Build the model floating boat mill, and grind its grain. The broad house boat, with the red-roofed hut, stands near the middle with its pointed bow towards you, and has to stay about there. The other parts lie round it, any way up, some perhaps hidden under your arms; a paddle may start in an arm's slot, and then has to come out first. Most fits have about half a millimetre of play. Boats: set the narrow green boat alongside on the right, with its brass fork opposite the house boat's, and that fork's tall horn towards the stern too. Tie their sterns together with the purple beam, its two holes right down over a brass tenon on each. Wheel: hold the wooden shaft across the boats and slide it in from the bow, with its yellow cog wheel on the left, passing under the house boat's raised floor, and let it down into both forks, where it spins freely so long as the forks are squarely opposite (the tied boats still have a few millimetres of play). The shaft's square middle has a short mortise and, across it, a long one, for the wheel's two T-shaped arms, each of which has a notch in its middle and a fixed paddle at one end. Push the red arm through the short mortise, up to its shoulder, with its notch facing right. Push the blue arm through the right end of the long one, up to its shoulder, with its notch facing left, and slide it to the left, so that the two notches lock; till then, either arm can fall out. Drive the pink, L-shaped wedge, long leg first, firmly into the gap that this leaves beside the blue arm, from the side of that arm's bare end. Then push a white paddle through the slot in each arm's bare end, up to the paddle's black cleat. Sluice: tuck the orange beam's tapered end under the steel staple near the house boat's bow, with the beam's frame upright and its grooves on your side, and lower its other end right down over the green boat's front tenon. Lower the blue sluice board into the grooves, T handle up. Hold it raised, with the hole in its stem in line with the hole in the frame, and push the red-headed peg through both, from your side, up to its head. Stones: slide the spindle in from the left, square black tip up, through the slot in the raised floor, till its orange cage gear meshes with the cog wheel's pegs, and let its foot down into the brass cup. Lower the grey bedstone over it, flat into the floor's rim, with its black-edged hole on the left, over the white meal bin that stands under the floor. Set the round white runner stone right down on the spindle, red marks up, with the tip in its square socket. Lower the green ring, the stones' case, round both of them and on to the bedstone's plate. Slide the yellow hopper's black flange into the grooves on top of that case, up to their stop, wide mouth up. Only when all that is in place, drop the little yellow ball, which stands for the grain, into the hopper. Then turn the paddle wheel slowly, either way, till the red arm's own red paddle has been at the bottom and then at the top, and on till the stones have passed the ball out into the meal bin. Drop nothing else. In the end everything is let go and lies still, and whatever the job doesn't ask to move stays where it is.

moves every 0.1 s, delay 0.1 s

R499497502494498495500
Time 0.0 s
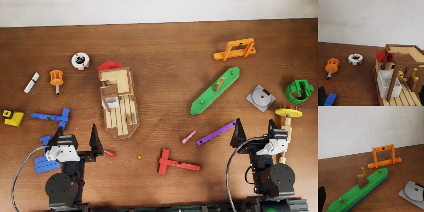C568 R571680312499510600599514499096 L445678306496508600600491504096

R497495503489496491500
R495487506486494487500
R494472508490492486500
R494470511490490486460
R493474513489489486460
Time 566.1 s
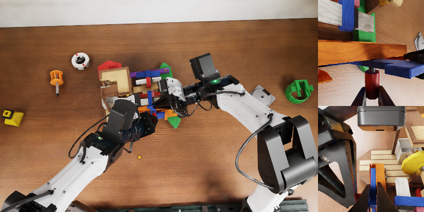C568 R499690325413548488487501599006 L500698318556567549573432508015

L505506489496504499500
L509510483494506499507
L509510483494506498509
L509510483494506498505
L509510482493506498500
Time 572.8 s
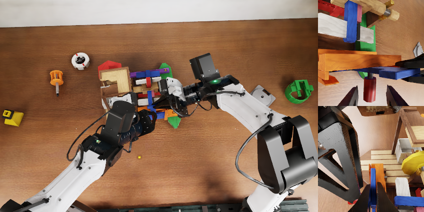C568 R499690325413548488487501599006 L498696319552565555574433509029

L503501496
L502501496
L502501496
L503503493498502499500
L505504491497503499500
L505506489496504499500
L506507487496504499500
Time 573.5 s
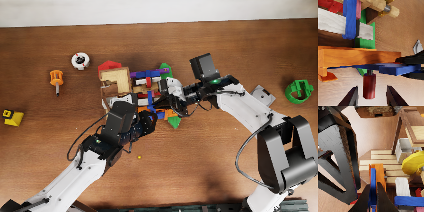C568 R499690325413548488487501599006 L499696318553566553574433509029

L506507487496504499500
L505508485496504499500
L504508487496503499500
L503508488497502500500
L501509489497502500500
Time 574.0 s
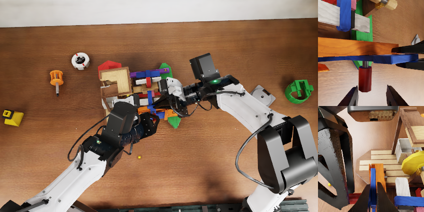C568 R499690325413548488487501599006 L500696316556566551573432508029

L500510490497501500500
L500509491497501500500
L500509492497501500500
L500508492497501500500
L500508492497501500500
L500508492497501500500
L500508493
L500508493
L500507493
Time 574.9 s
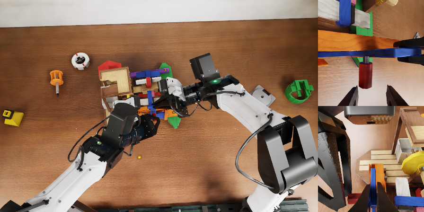C568 R499690325413548488487501599006 L501697315556566550573432508029

L499507494
L499507494
L500507494
L499507494
L499507494
L499506494
L500506495
L500506495
L499506495
L500506495
L500506495
L499506495
L499506495
L499506495
L500504496
L500503497499500500500
L500502498
L500502498
L500502498
L500502498
L500502498
L500502498
L500502499
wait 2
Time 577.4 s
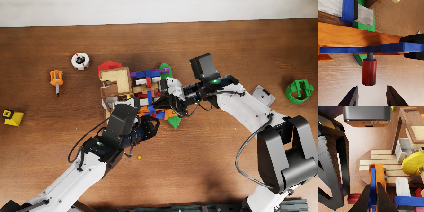C568 R499690325413548488487501599006 L500698314556567549573432509029

L500501498
L500503497499501501500
L501502498
hold
hold
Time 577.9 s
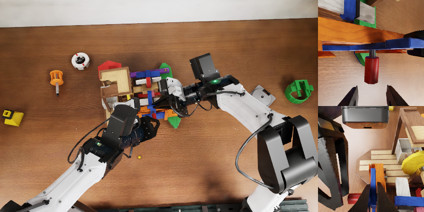C568 R499690325413548488487501599006 L500699314556567548573432509029

hold
hold
hold
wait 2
L500499501501500500470
L500499501501500500470
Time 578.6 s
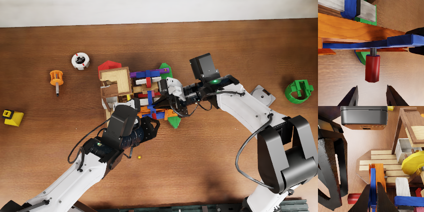C568 R499690325413548488487501599006 L500699313556568548573433509008

L500499501501500500491
hold
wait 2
L500500502
L500500503500500500500
L499500502
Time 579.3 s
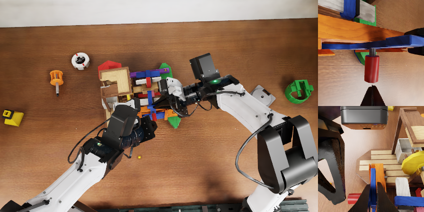C568 R499690325413548488487501599006 L500699313556567548573432509000

hold
L499500502
L499501502
L500500502
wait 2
L499500502
L499500502
hold
L502501503
L503501505
L503500505
L502496505
L501494504
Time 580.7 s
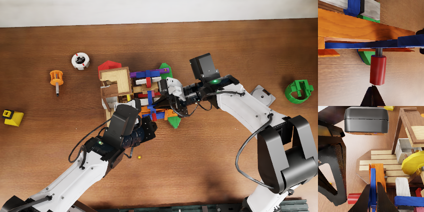C568 R499690325413548488487501599006 L500701313556569546574434510000

L500494503
L501494503
L501494503
L501494503
L501494503
L501494503
L501494503
L501494502
L501494502
L501495502
L501495502
L501495502
L501495502
L501495502
L501495502
L501495502
L501495502
L500496502
L500496502
L500498501
hold
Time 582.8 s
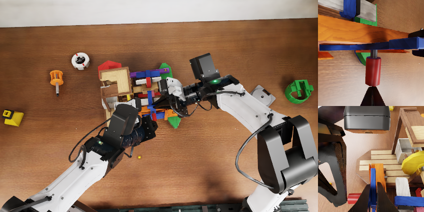C568 R499690325413548488487501599006 L501700314556568547574433509000

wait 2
L500499501
L499499502
L499498503
L499498504
L498499504499499499500
L497501505
L496502506
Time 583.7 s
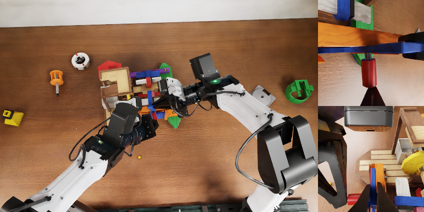C568 R499690325413548488487501599006 L501698314558567547572431508000

L496502506
L496503506499497501500
L496504506499497502500
L495505506499497502500
L495505506499497502500
L495505505499497502500
L495505505499497502500
L495505505499497502500
L495505505499497502500
L495505505499497502500
L495504505499497502500
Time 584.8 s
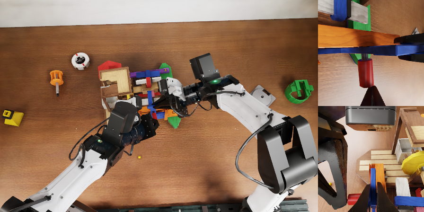C568 R499690325413548488487501599006 L502698315559566546572431508000

L495503505499497501500
L500500500500500500500
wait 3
L499502499499500501500
L499504498
R500500500500500500521 L498504498
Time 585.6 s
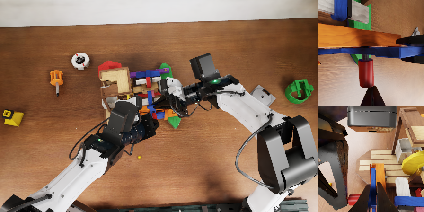C568 R499690325413548488487501599006 L502698315559566546572431508000

R500500500500500500521 L498504498
R500500500500500500511 L499504498
L500504497
L500504497
L500504497
L500504497
L500504497
L500503497
L500504497
L500503497
L500503497
L500503497
L500503497
L500503497
L500503497
L500503497
L500503497
L500503498
L500503498
L500503498
L500503498
L500503498
L500503498
L500503498
L500503498
L500502498
L500502498
L500502498
L500502498
L500502498
L500502498
L500502498
L500502498
L500502498
L499501500
L498500503500499500500
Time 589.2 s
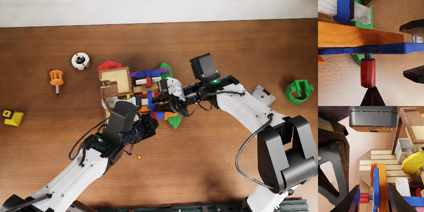C568 R499690325413548488487501599026 L501698315558567546572431508000

L499500504
L498500505
L498498507
L498497508501498499500
L499495508
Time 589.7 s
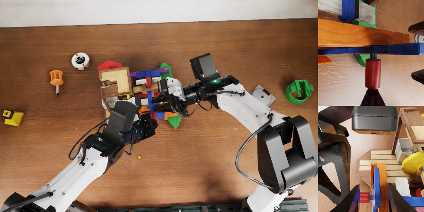C568 R499690325413548488487501599026 L501700315558568545573432510000

L500494509
L500494508
L501493508
L501491508
L501491508
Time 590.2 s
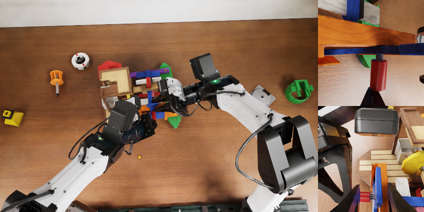C568 R499690325413548488487501599026 L500701315557569545573432511000

L501491508
L501491508
L501491508
L501492508
L502492507
L501493505
L501495504
L501495504
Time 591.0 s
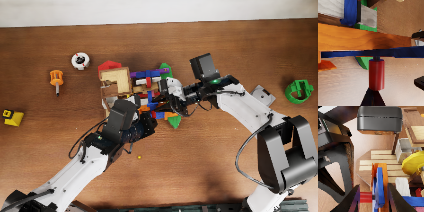C568 R499690325413548488487501599026 L501700316558568545572432510000

L501495504
L501495504
L501495504
L501496503
L500497502
L500498502
L500498501
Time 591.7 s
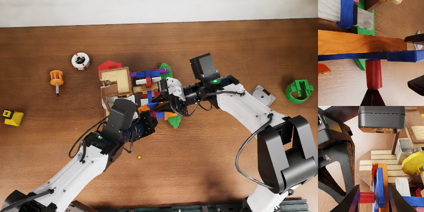C568 R499690325413548488487501599026 L501699317558567546572431510000

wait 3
L500500498
L500500496
L500501496
L500501496
L500501496
L500501496
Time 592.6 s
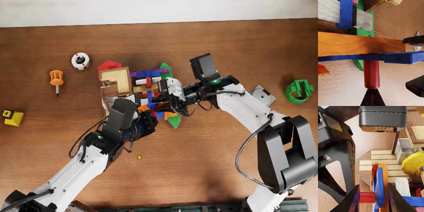C568 R499690325413548488487501599026 L501698317558567546571431510000

L500501496
L499501497
L498501497
L498502497
L499503498
L499504497
L499504497
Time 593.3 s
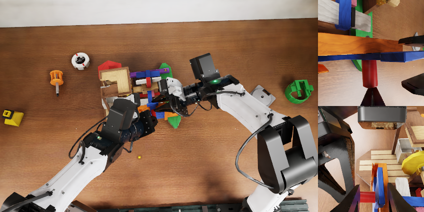C568 R499690325413548488487501599026 L501698317558566547571430510000

L499504497
L499504497
L499504497
L499504497
L499503498
L500503498
L500502498
L500502498
L501502498
L501502498
L500502498
L500502498
L501502498
L500502498
L496497491
L491492484
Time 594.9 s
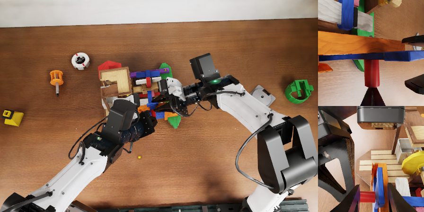C568 R499690325413548488487501599026 L500698317557566548571431510000

L480492481502500502500
L472496482504500503500
L463506489506499506536
L460512496508499508536
L464514498507500508520
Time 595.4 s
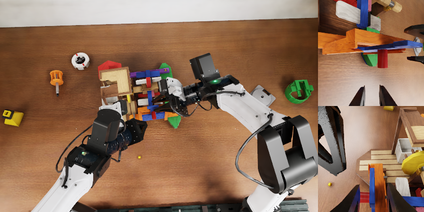C568 R499690325413548488487501599026 L490695312553564555573432509025

R507496501500500500514 L465514503509500509500
R514493503500500500514 L466513509510500510500
R517489505501500501506 L467515509509500511500
R517482510504500502500 L466517508508500512500
R516477511505500502500 L463519508508500514500
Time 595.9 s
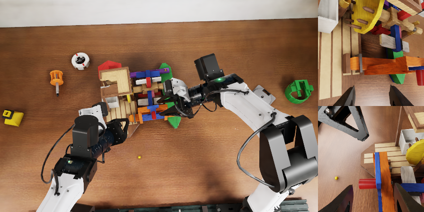C568 R504692324415550486488508599040 L474698316541561568580440506035

R515475511506500503500 L464520507506500514500
R514475513505503501500 L463520504505499515500
R514475514503505499500 L462520502505499515500
R514474515502507498500 L464519501504499515500
R516474517501510495540 L464520497503499515500
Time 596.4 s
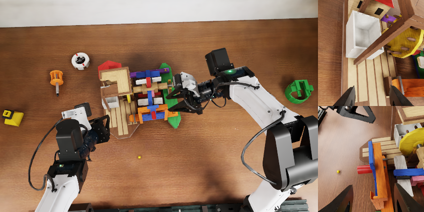C568 R511689327415552488493511599040 L455703321523556579589455506035

R518474518499512494540 L463519495503498516500
R517475517498513493534 L466518494502499515500
R518475517497515493516 L465517493501498516500
R520475517496516492507 L463516493501498517500
R518476515497515493500 L469515493499498514500
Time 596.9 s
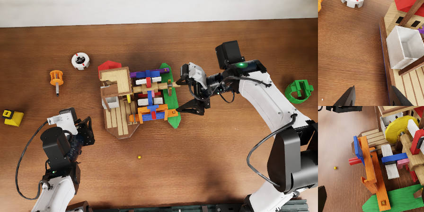C568 R517685331419559495508518598094 L440706320507553585595471510035

R520476516497516493500 L471514501498499513500
R522477514496517492500 L470510510498499512500
R520477514497515493500 L473508511498500510500
R518480513497515493500 L472502522499500510500
R516484512497515493500 L470499530501500509500
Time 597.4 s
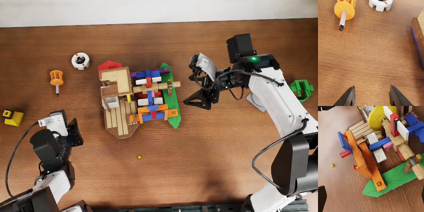C568 R525682335426567503527526593094 L427710322493553584598486517035

R516486511496515493500 L469501533500499508500
R517491511495516493500 L470506533500499508500
R516495511495517492500 L470509534500499508500
R514497510495515493500 L475511527499500506500
R514501510494517491500 L480514526499500504500
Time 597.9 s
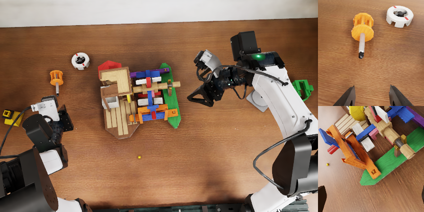C568 R530684337434575507545532583094 L416711334485550585598496519035

R515506511493519490500 L484515528499501503500
R517511511491522489500 L490513521
R518514511491523489500 L495508512
R514511509493517491500 L498503507
R514513507493516492500 L499503506
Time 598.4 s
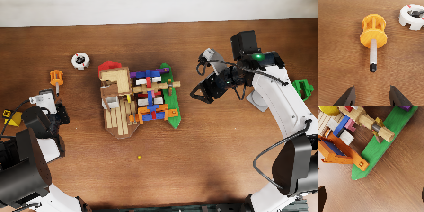C568 R536688339447584513568532566094 L410715341482551584598499521035

R513515506493516492500 L499503505
R513516506493516492500 L500504505
R510514504494512494500 L500504505
R509514503495511495500 L500504505
R509513502495510495500 L500504505
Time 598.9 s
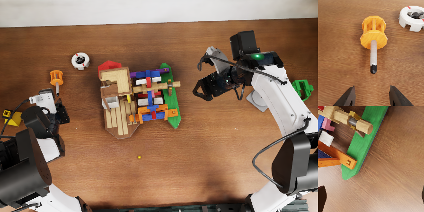C568 R539691341455588515578531554094 L410715341482550584598499521035

R509513502495510495500 L500504505
R509513502495510495500 L500504505
R509513502495510495500 L500504505
R508512502496509495500 L500504505
R506511501497506496500 L500503504
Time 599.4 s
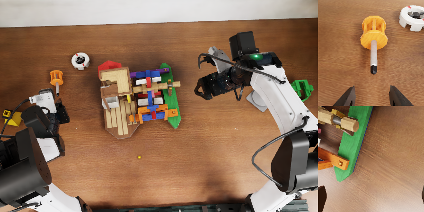C568 R542693342461591515585529544094 L410715341482551584598500521035

R504509501498504497500 L501502503
R502507500498503498500 L502501502
R501506500 L502501500
R501506500 L502501500
R501506500 L502501500
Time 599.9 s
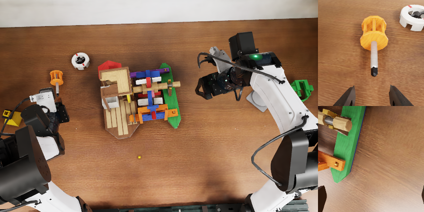C568 R543694342463592515587528541094 L410716342482551584598501520035

R501506500 L502501500
R501506500 L502501500
R501506500 L502501500
R500505500
R500503500
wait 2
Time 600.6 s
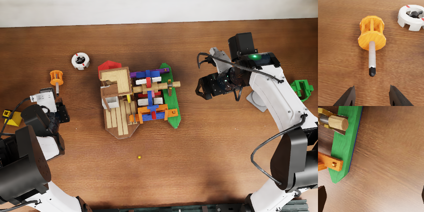C568 R543695342465592515588527539094 L410716342484551585598500519035

R505507501498506497500
R511513503496513494500
R517517503494519491500
R520518503494523489500
R521517503495525489500
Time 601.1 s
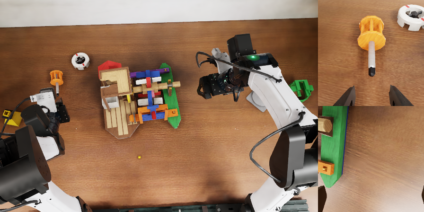C568 R547700343474595515594522524094 L411716342484551585598500519035

R522516503496525489500
R522516503496525488500
R522515503497526488500
R522513503498526488500
R522512502499526488500
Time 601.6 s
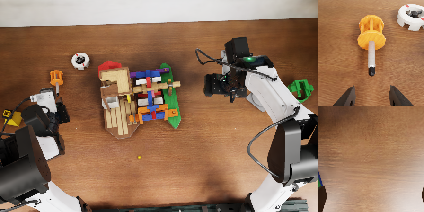C568 R554705344490598515599511496094 L411716342484551585598500519035

R523511502501526488500
R523511502501526487500
R523509501502526487500
R523509501503526487500
R524507501505525487500
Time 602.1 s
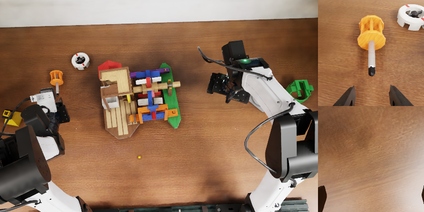C568 R563711344511598515593496462094 L411716342484551585598500519035

R524506501506525487500
R524505501506525487500
R524503501507525486500
R524502501508525486500
R524501500509525486500
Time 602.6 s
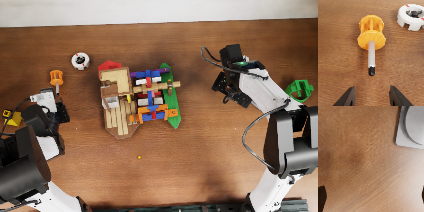C568 R570713345528595516578487438094 L411716342484551585598500519035

R523500500511524486500
R523499500512524486500
R523498500512523486500
R522496500513522486500
R517496500510516489500
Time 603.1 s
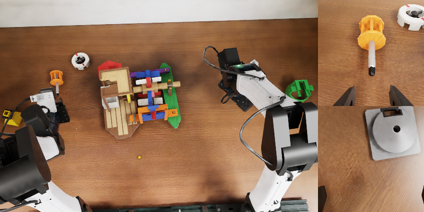C568 R578715345546588516555487417094 L411716342484551585598500519035

R515495499510515489500
R514495500510514489500
R514495500510513489500
R510496500507509492500
R510495499507509492500
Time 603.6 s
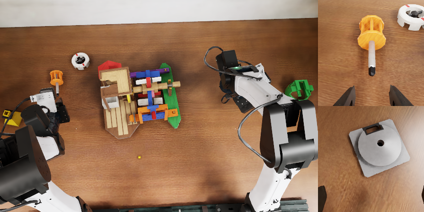C568 R583714345557580516537492408094 L411716342484551585598500519035

R510494500508509491500
R512495499509511490500
R510495499508509491500
R507495500506506493500
R504495500504503495500
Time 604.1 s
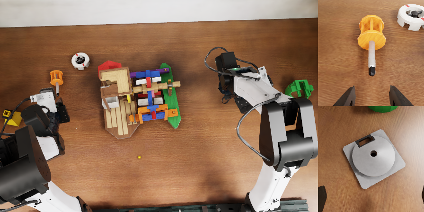C568 R586714345564575516526498404094 L411716342484551585598500519035

R502496500502501496500
R502496500501501496500
R501496500501500496500
R501496501501500496500
R501496500501500497500
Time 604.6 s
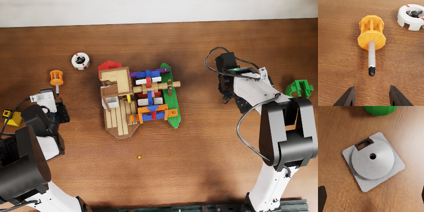C568 R587714345566574516524499403094 L411716342484551585598500519035

R501496500501500497500
R501497500501500497500
R501496500501500497500
R501496500501500497500
R501496500500500497500
R501496500500500497500
R501496501501500497500
R501496501500500497500
R501496501500500497500
R501496501500500497500
R501495501501500497500
R501495501501500497500
R501495501501500497500
R501495501500500497500
R501495501500499497500
R501495501501499497500
R501495501500499497500
R501495501500499497500
R501495501500499497500 L498504507
R501495501500499497500 L497507514
R501495501500499497500 L498507512
R501495501500499497500 L499505511502500500500
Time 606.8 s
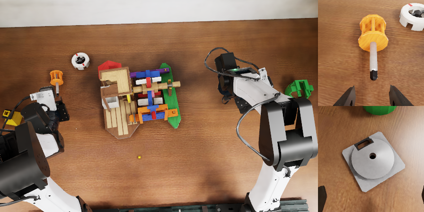C568 R587714345566574516524500403094 L409718345484552584598500519035

R501495501500500497500 L499503512
R501496501 L499505512
R501497502 L501504510
R500497502 L502502509
R500498502 L502502510
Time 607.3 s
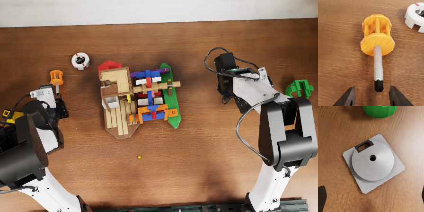C568 R587713345567572516524500403094 L407720348484551585598499520035

R500498502 L503502510
R500498502 L504503510
R500498502 L504502509
R500498502 L504501506
R499498502 L505499504
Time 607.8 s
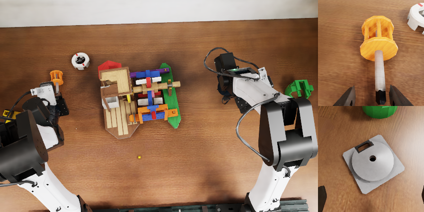C568 R587713345567572516524499403094 L407722351484551585598499520035

R499498502 L505498503
R499498502 L505498503
R499498503 L505498503
R500498503 L505498503
R499498503 L505498503
R499498503 L504499502
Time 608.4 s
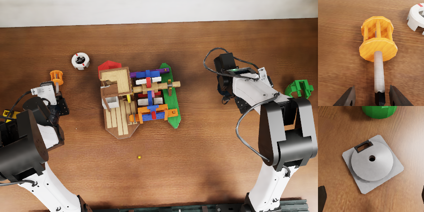C568 R587713345568572516524499403094 L408722352484550585598499519035

R499498503 L502500501
R499498503
R500498503
R500498503
R500498503
R500498503
R500498503
R500498502
R500498502
R500498502
R500498502
R500498502
R500498502
R500498501
R500499501
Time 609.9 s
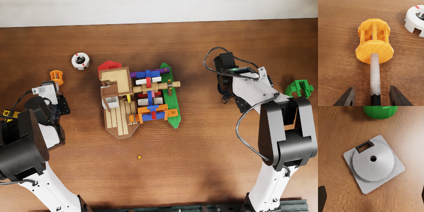C568 R587713345568572516524499403094 L408721352484550585598499519035

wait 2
L501501502
L502502505
L501502505
L499499504
L498497503501499501464
L498496503501499501464
